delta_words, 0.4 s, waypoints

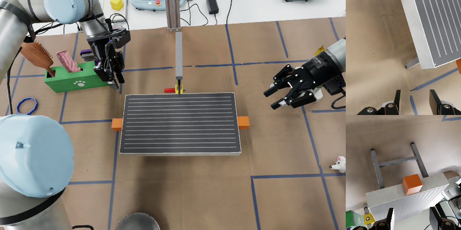R 253 592 306, -75 59 -30, 12 -32 -94, 51. L -228 647 414, 18 84 -51, -29 -45 -85, 41. Camera 813, -5 91 41, 100 6 0

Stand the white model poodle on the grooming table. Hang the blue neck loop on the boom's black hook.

R right 142 down 53 near 57 tipnear 8 ccw 8 tipright 15 open 1 L left 162 down 31 near 35 tipaway 20 cw 25 tipleft 5 open 1
